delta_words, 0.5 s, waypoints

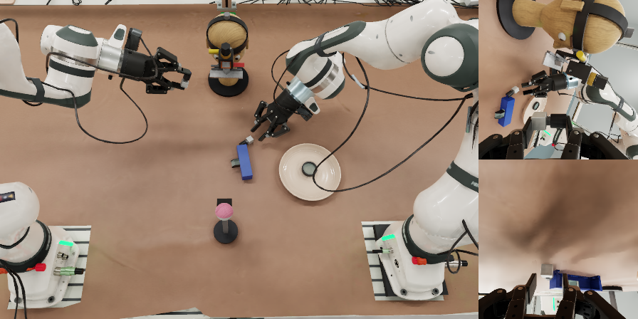R 76 1039 571, -64 61 -46, 58 0 -81, 40. L -147 815 623, 91 42 1, 39 -85 34, 48. Camera 1072, 1 91 42, 100 -1 0

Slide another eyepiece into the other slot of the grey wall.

R left 16 down 13 near 4 tipaway 0 close 1 L right 0 tipaway 0 close 40
